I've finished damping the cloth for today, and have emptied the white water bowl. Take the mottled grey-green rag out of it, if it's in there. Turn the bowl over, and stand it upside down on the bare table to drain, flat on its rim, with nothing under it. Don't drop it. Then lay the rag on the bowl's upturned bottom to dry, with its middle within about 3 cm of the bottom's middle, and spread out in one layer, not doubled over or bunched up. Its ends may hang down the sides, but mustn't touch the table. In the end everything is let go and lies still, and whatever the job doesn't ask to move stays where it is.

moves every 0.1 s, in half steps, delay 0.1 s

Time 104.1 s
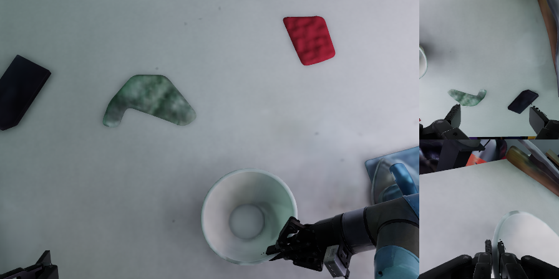C574 R535744257423562481444451567009 L437663254498589546400500497087

R502500500500500500491
R502500500500500500491
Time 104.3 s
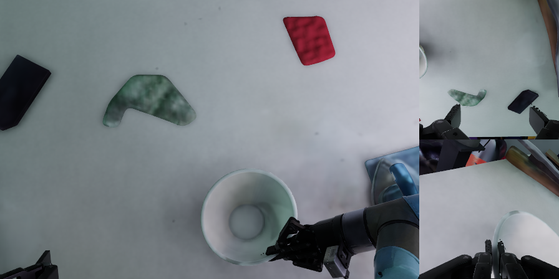C574 R535744257424562481444451567009 L437663254498589546400500497087

hold
hold
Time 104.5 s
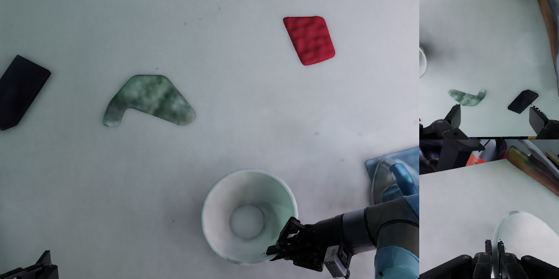C574 R535744257424562481444451567009 L437663254498589546400500497087

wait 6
R495472506491502491491
R491444511481504484491
R484424519470506475491
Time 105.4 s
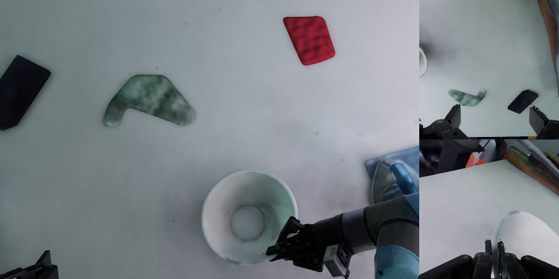C574 R535740258426564479443458571009 L437663254498589546400500497087

R484426521466510473491
R480430524459512468491
